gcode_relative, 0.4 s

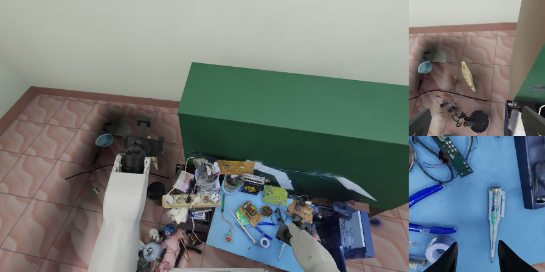R 308 -316 79, 7 -6 -100, -55 -84 1, 40. L 591 282 502, 78 7 -62, -3 -99 -16, 89. Base. Camera 158 59 1149, 57 1 -82, 0 -100 -1

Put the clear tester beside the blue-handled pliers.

T1 G91 G1 X-5.6 Y-10.1 Z-9.1 A-1.3 B0.6 C-0.6 S36.9
